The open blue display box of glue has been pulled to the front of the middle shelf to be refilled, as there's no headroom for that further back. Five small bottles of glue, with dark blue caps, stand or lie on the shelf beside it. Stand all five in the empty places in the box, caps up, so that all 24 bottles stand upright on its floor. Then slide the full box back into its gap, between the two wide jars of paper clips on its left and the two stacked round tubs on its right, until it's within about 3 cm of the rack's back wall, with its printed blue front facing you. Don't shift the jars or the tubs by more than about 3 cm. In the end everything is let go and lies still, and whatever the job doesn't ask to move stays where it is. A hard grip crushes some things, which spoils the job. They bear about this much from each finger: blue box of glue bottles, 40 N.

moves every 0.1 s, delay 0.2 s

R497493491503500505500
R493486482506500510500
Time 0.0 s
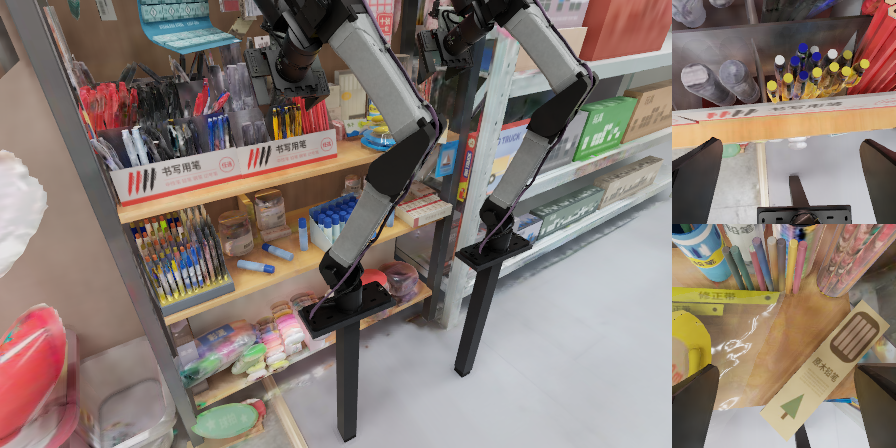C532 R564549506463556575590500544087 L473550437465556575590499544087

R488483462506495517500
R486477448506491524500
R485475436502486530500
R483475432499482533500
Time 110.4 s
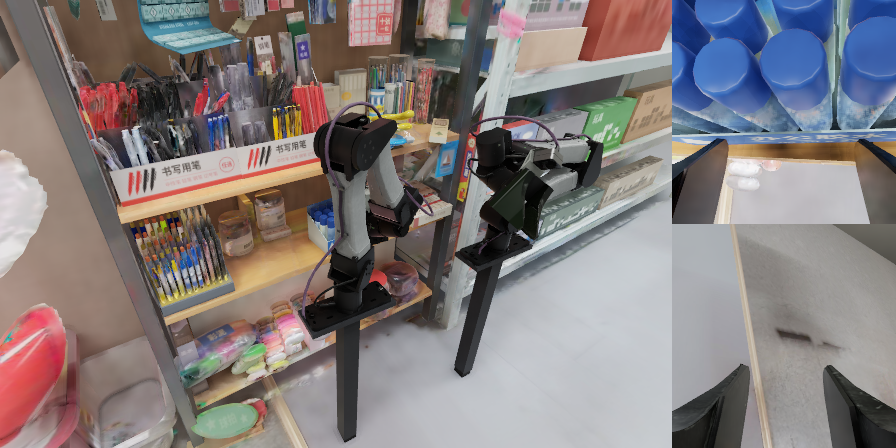C532 R595600397522508403422442478048 L508647463444543571582519554080

R502501500 L499472549523517498500
R502501500 L496472550524515498500
R502501501 L494470552525514499500
R501501501 L492468554525511499500
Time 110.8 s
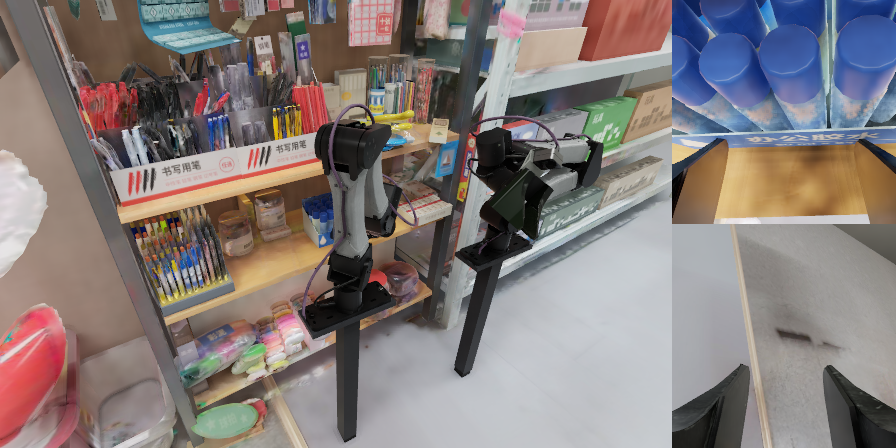C532 R595600397522508403422442478048 L503646470451537579587518546080

R502501501 L492464555526508499500
R502501500 L491465553526503499500
R502501500 L491467552525500500500
R502501500 L488471548523495500500
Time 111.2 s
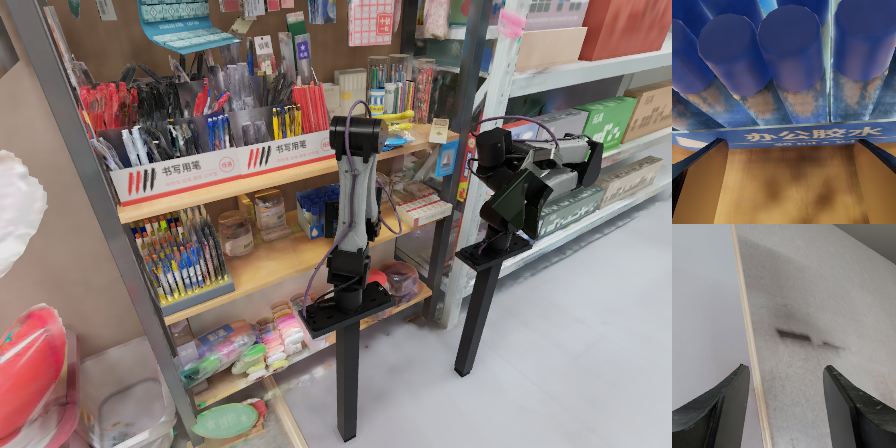C532 R595600397522508403422442478048 L497647480455530584589518542080

R502501501 L484475543520492500500
L485483536514491499500
L486491530509492499500
R502501501 L491493526507496498500
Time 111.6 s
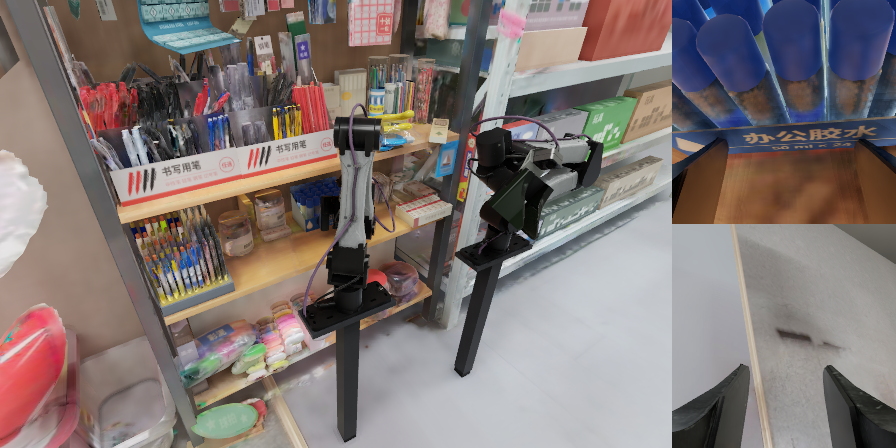C532 R595600397522508403422442478048 L494646490451522584587517546080

R502501500 L495495523506500498500
R502501500 L495495519506502498500
L495496517506502498500
L495490511508500498500
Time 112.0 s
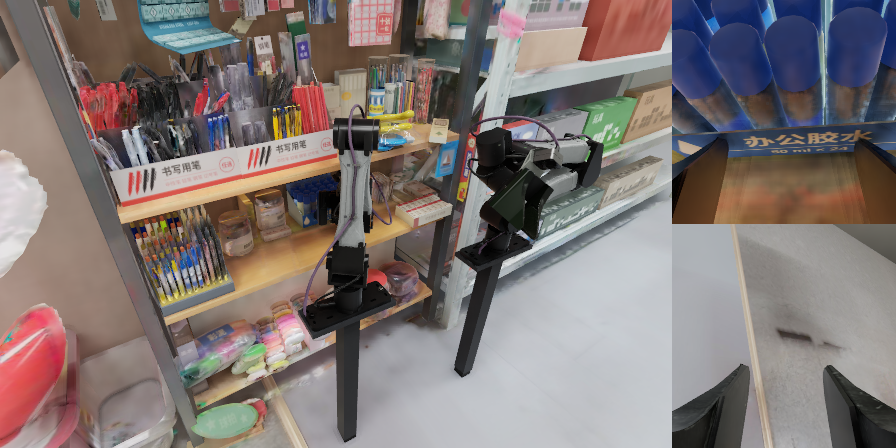C532 R595600397522508403422442478048 L491645497446519582584515551080

L496484506510498498500
L503485494509497498500
L509487484509497497500
R499502500 L512492467504496498500
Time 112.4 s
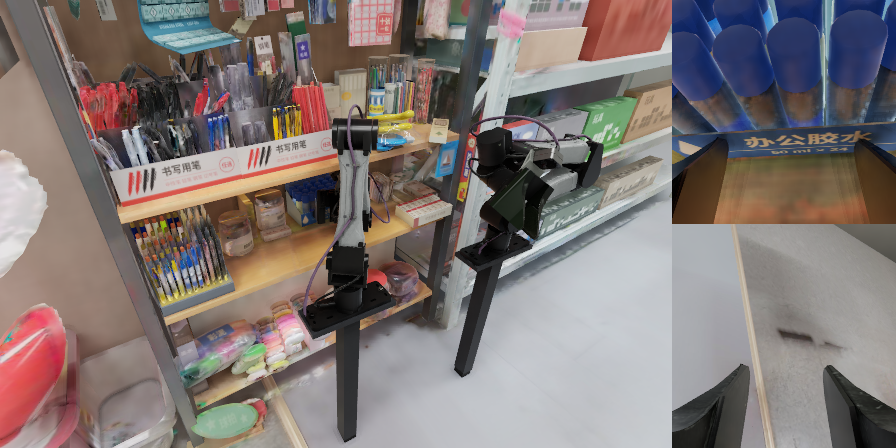C532 R595600397521508403421442478048 L490644499446519582584515552080

R499502500 L516496457500497498500
R499502500 L517489458501497498500
R499502500 L516486460501496498500
R499502500 L515486470503498497500
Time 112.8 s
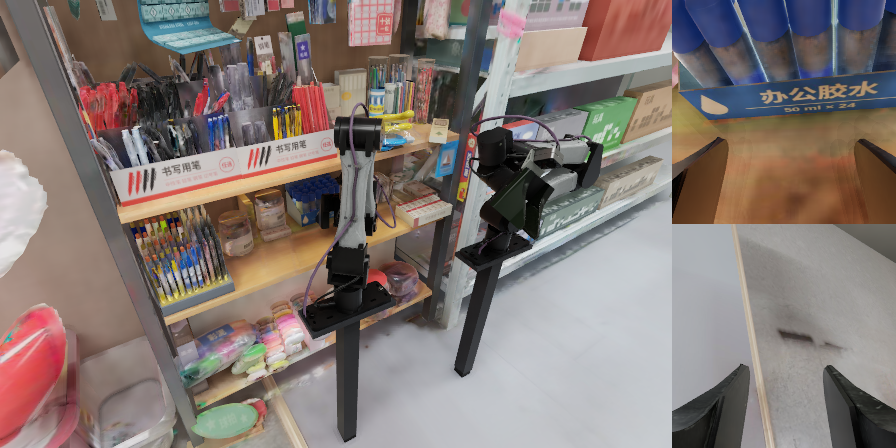C532 R595600397522508403421442478048 L493644489445521581583518552080

R499502500 L513488477503499497500
R499502500 L509495486503500497500
L508498492503501497500
L504498498504501497500
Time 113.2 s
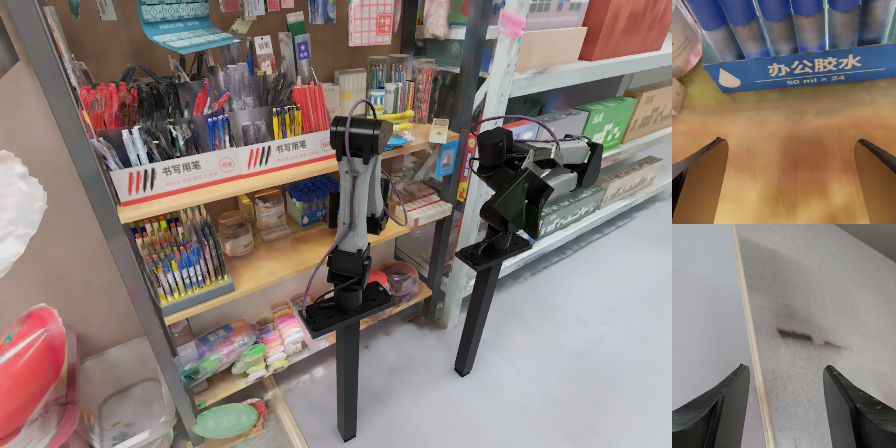C532 R595600397521508403421442478048 L499639482445521581584517552080

L503496501504501497500
L502496501505500497500
L503496502505501497500
L504495502505501497500
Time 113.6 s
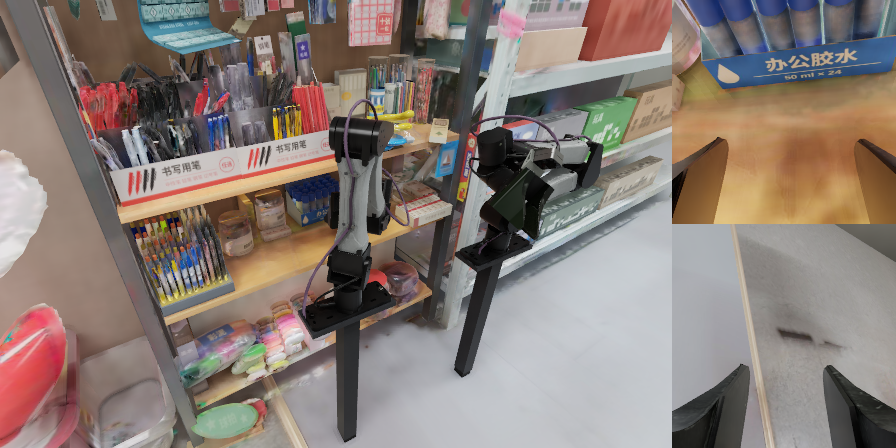C532 R595600397521508403421442478048 L500639481446521581584518551080

L504495502505501497500
L504495502505501497500
L504495502505501497500
L504495502505501497500
L504495502505501497500
L503495502505501497500
L502496501504500497500
L502497501504500497500
L502498500503500498500
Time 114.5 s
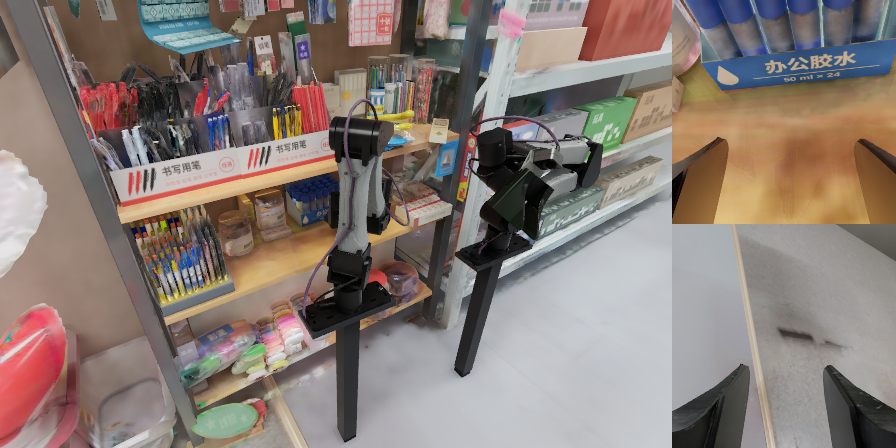C532 R595601397521508403421443478048 L500638482446521582584517551080

L502498500503500498500
L501498500503500498500
L502498500503500498500
L502498500503500498500
L502498500503500498500
L501498500503500498500
L502498500503500498500
L501498500503500498500
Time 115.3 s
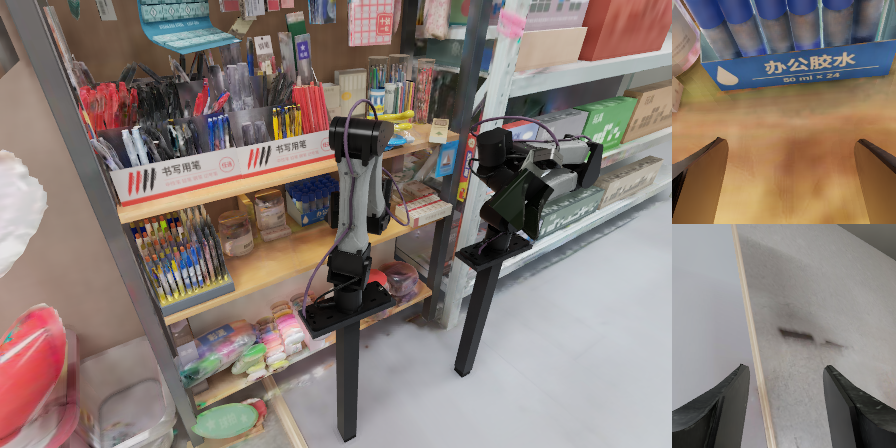C532 R595601397521508403421443478048 L500638482446520582584517552080

hold
hold
hold
hold
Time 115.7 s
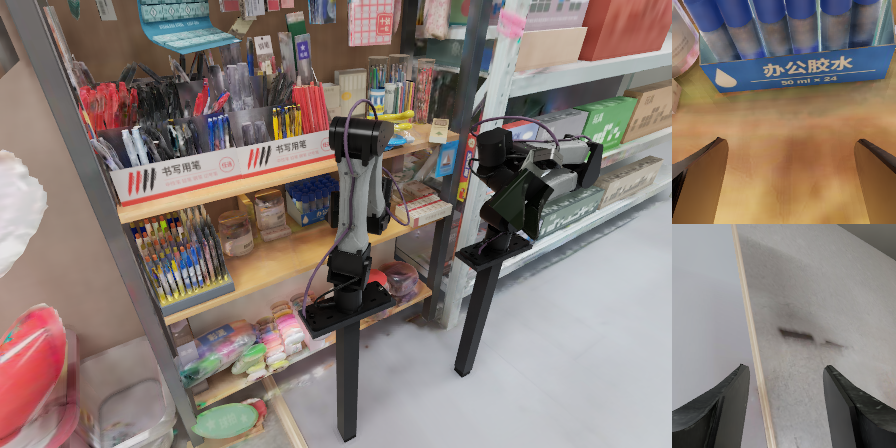C532 R595601397521508403421443478048 L500638482446520582584515552080

hold
hold
hold
hold
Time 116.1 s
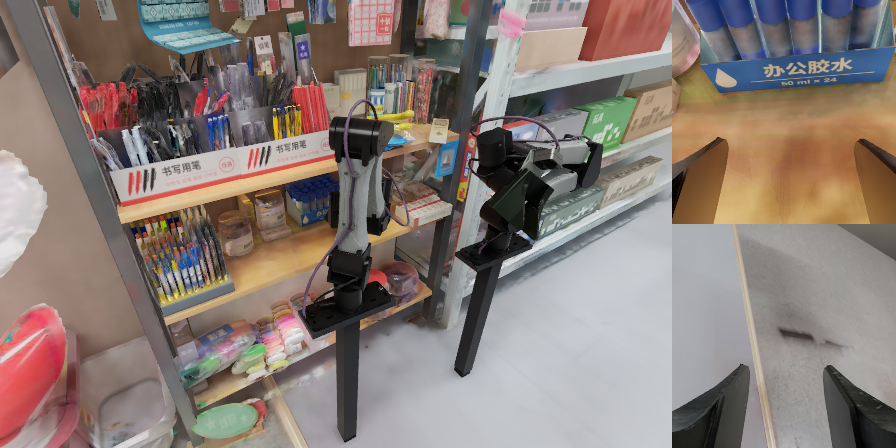C532 R595601397521508403421443478048 L500637482446519582584514552080

L500502499
hold
L500502500
hold
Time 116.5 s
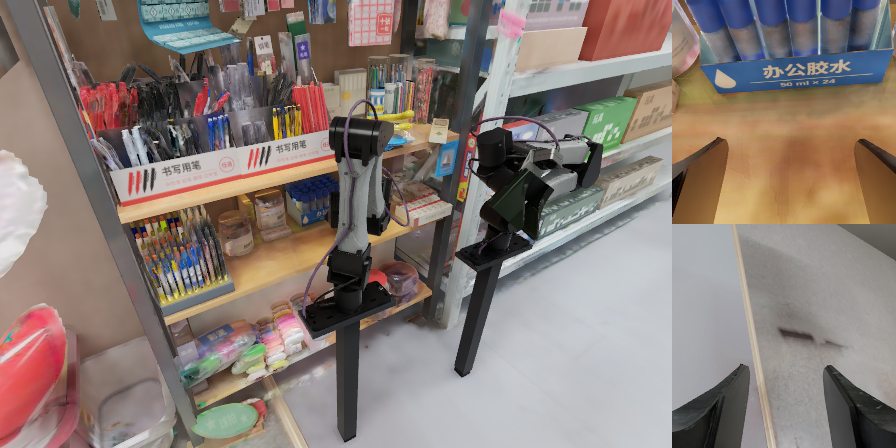C532 R595601397521508403421443478048 L500637482446519582584513552080

hold
hold
hold
hold
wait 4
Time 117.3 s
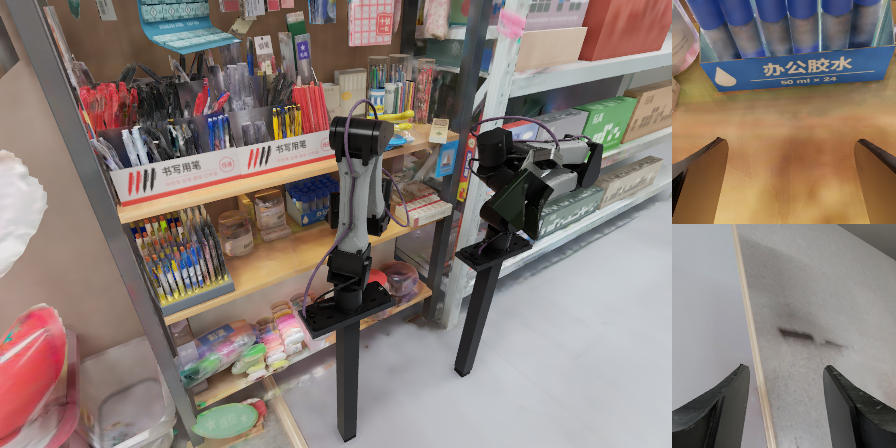C532 R595601397521508403421443478048 L500638482446519582584513552080

done
